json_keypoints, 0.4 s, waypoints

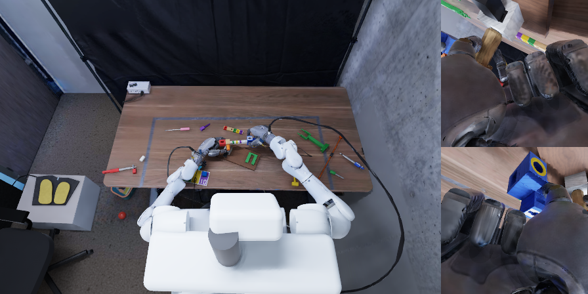R 534 -94 120, 6 25 -97, -100 1 -5, 25, tips -51 -148 238, -49 -183 239, -25 -147 137, -3 -149 133, 15 -155 126. L 529 27 72, 8 -86 -50, 100 9 0, 19, tips -69 152 225, -70 181 226, -35 153 129, -16 156 127, 5 164 120. Camera -160 41 1321, 48 2 -88, -1 -100 -2
{"right": {"points": [527.5, -123.6, 235.7, 556.5, -93.7, 120.9, 511.7, -93.3, 118.5], "thumb": [-50.6, -148.4, 237.9], "index": [-48.5, -183.3, 238.9], "middle": [-24.6, -146.6, 136.6], "ring": [-3.2, -148.6, 133.4], "little": [15.0, -154.6, 125.9]}, "left": {"points": [519.7, 130.9, 132.4, 548.3, 29.2, 72.1, 509.2, 25.7, 72.2], "thumb": [-69.2, 152.1, 225.4], "index": [-69.8, 181.1, 226.4], "middle": [-34.5, 152.9, 128.6], "ring": [-15.7, 155.7, 126.7], "little": [5.2, 163.9, 119.7]}}

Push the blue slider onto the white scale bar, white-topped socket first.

{"right": {"points": [526.8, -113.4, 235.6, 543.3, -83.4, 120.1, 523.4, -83.3, 119.1], "index": [-48.5, -183.2, 238.9]}, "left": {"points": [519.4, 129.0, 131.5, 537.8, 26.4, 71.2, 517.8, 24.7, 71.3], "thumb": [-69.3, 152.0, 225.4], "ring": [-15.7, 155.6, 126.9]}}
